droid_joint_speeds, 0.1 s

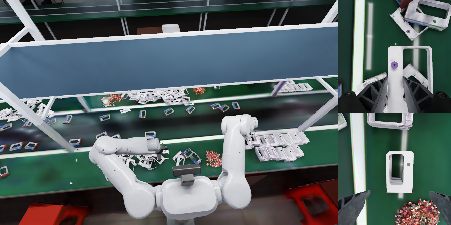R joints 27 -78 -127 -79 -100 40 -29, 395 -464 152, 0 0 -100, -100 -5 0, 82. L joints -21 -50 54 -114 -60 29 -8, 378 116 109, 24 -23 -94, -97 -2 -24, 20. Camera -124 74 1224, 62 -4 -78, -9 -100 -2

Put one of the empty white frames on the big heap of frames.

[0.00, 0.00, 0.00, 0.00, 0.00, 0.00, 0.00, 0.00, -0.23, 0.70, 0.62, 0.58, -0.56, -0.27, -0.60, 1.00]
